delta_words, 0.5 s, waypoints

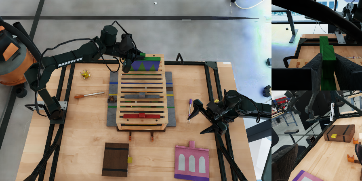R 272 831 203, -85 10 -52, -48 29 83, 80. L 31 739 514, 95 31 -1, -1 0 -100, 14. Camera 1047, 0 91 41, 100 0 0

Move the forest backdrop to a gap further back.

R right 0 tipaway 0 L up 59 away 2 tipaway 0 close 14
